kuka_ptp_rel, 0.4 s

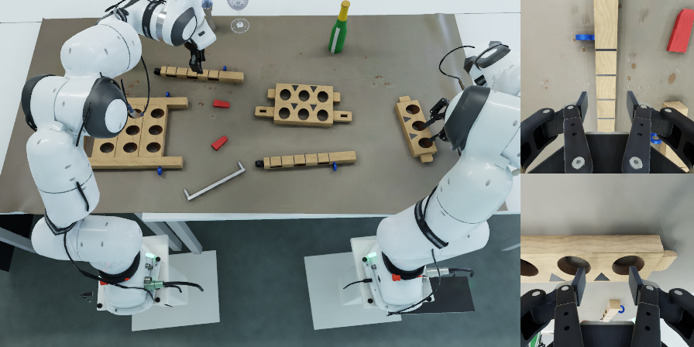R joints 4 6 -39 -133 29 108 29, 378 -544 46, -12 56 -82, -98 -18 2, 51. L joints -9 28 -17 -95 9 122 72, 639 198 70, 0 0 -100, -99 11 0, 52. Camera -228 -16 1160, 39 1 -92, -1 -100 -2

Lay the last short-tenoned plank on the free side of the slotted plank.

R: PTP_REL {A1 -0.02, A2 0.81, A3 0.94, A4 -1.39, A5 1.89, A6 1.77, A7 -1.18}
R: GRIP(50.8)
L: GRIP(52.4)
